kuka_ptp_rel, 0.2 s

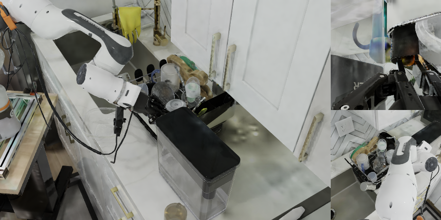R joints 3 18 -21 -104 81 157 -88, 756 -205 184, 81 9 -57, -11 99 0, 16. Camera 807 -1160 1106, -5 73 -68, 100 8 1

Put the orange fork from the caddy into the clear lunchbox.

PTP_REL {A1 0.02, A2 -1.38, A3 -0.30, A4 -0.18, A5 -2.96, A6 -0.42, A7 2.65}
GRIP(0.0)
